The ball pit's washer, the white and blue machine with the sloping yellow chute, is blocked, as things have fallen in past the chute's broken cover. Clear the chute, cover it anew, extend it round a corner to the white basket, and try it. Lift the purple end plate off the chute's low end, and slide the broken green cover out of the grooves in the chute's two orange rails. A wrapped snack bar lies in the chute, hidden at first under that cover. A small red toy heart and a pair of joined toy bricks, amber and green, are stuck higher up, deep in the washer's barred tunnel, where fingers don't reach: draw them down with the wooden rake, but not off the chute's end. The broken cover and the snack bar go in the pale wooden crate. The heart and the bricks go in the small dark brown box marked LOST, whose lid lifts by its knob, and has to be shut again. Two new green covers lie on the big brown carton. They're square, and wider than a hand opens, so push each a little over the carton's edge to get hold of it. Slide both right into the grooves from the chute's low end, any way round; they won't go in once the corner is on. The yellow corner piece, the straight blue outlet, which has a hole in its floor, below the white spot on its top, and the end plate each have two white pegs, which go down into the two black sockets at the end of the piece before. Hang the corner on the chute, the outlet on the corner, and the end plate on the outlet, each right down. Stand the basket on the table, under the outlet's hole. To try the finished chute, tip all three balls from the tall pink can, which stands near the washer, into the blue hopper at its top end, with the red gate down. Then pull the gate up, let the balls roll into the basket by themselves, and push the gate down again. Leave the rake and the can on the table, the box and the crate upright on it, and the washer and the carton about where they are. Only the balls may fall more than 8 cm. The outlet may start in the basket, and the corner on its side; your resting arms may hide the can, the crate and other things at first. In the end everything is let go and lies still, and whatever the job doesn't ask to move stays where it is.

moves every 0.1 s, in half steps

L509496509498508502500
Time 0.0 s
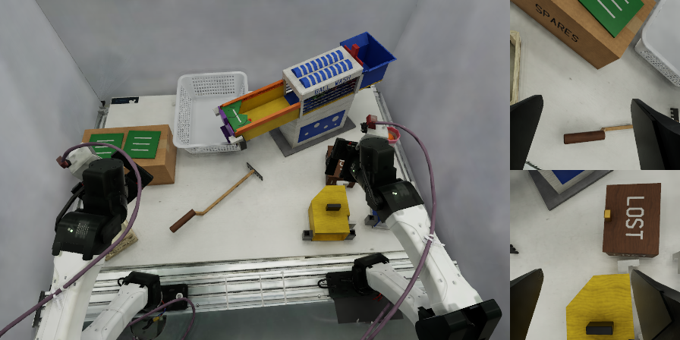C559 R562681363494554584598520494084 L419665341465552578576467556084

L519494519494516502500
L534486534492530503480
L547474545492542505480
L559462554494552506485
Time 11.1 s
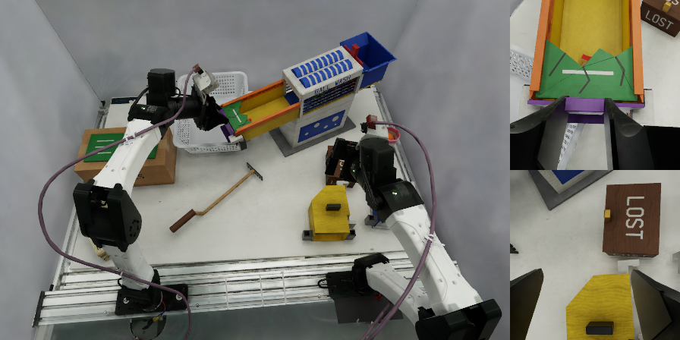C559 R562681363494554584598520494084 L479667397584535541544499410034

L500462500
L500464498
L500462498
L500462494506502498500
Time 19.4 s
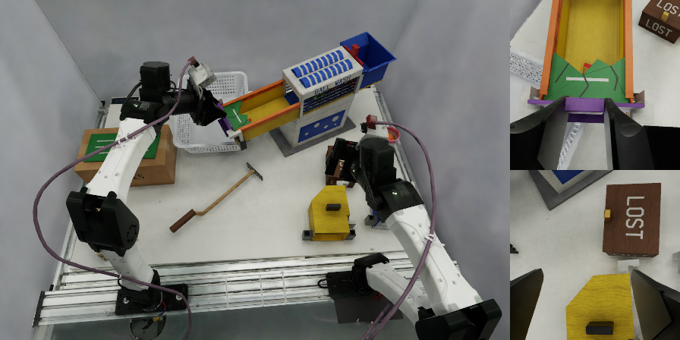C559 R562681363494554584598520494084 L478658395584533544545504411034

L503448480512504495500
L503458482510504497500
L505472488508504497500
L503482492506504498500
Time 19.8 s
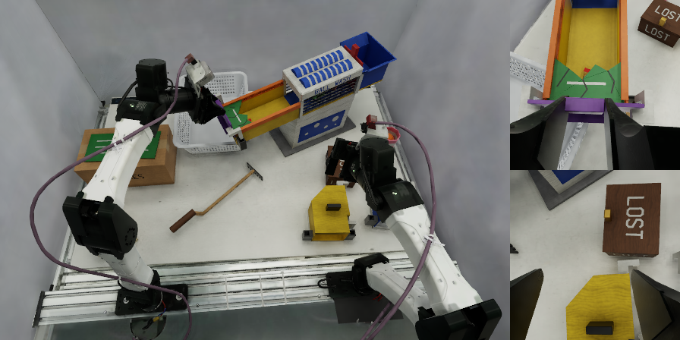C559 R562681363494554584598520494084 L478654393584531544545506411034

L502484494504504498500
L502484494504504498500
L502482494504504496500
L504484494504504496500
L504484494504504498500
L504484492504504498500
L504484494504504498500
L502484494504504498500
L502484494504504498500
L502484494504504496500
L504484494504504496500
L504484494504504498500
L504484494504504498500
L483480487504498500490
L461476482502492502490
L451480477499478508490
L447486475495466512490
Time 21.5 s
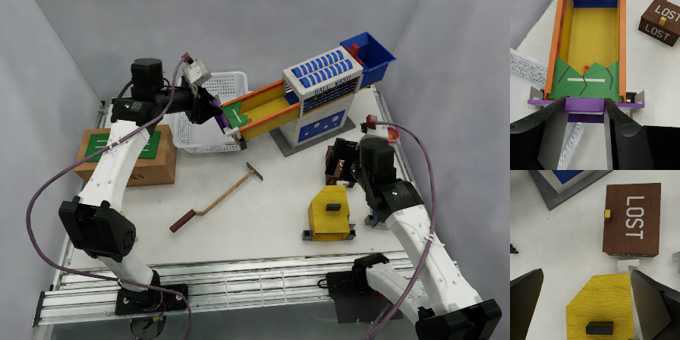C559 R562681363494554584598520494084 L476651391582531547547508412034

L447502481491454515490
L448524491485446517490
L454544499481440517490
L458552501479438515490
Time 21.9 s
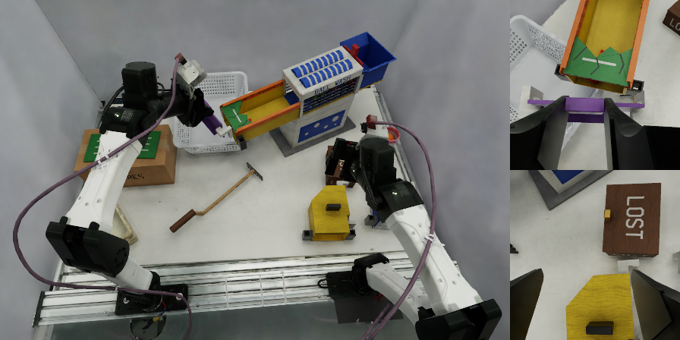C559 R562681363494554584598520494084 L470650388568538562564510424034

L456552501481436513490
L452542499483434513490
L448532499487434511490
L448530495487434509490
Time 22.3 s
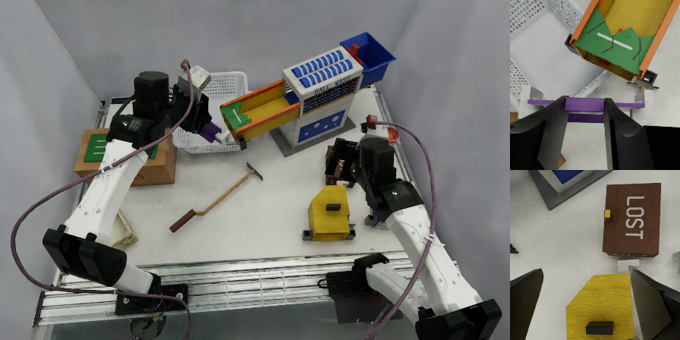C559 R562681363494554584598520494084 L467654386549547574580509441034

L448534493488432507490
L449536489488432507490
L449538487488430505490
L449538485490430505490
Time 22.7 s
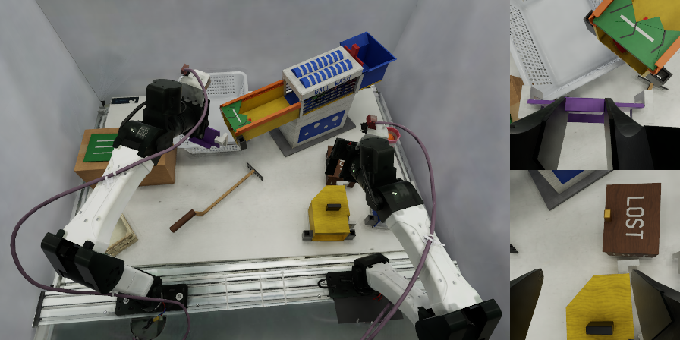C559 R562681363494554584598520494084 L464658383527553581592509463034

L449538481490428505490
L449538479490428503490
L451540477492428503490
L451544477492428503490
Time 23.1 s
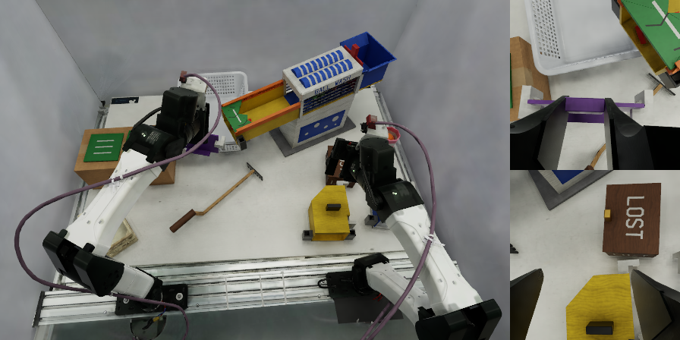C559 R562681363494554584598520494084 L461661379505557582599508488034

L451550477494428506490
L453558477494428508490
L453568481496426508490
L453580483497426510490
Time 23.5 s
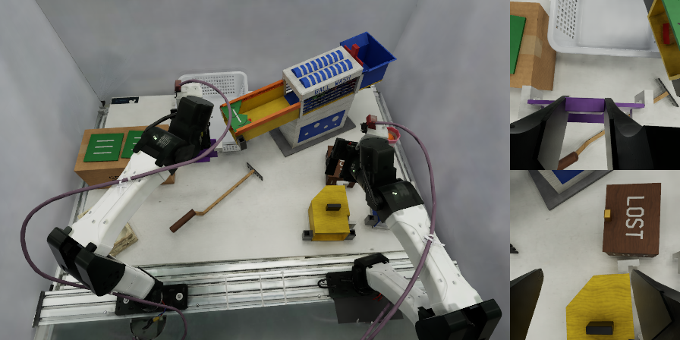C559 R562681363494554584598520494084 L458665375484558580599506515034

L449586483499426512490
L443588480503428512490
L437590482509430513490
L431592482515430515490
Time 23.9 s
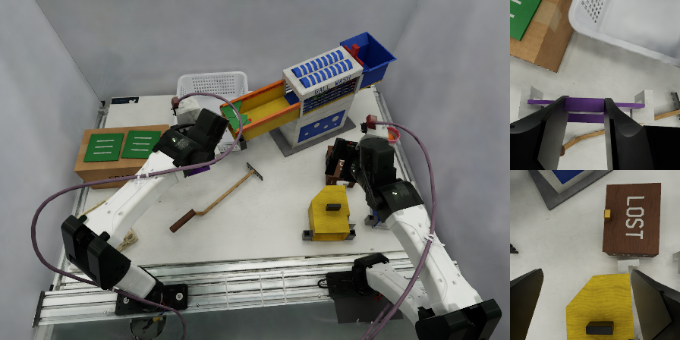C559 R562681363494554584598520494084 L454676372463559572590505542034

L427594481519434515490
L425594483521438517490
L433578486521448517490
L439574490523456517490
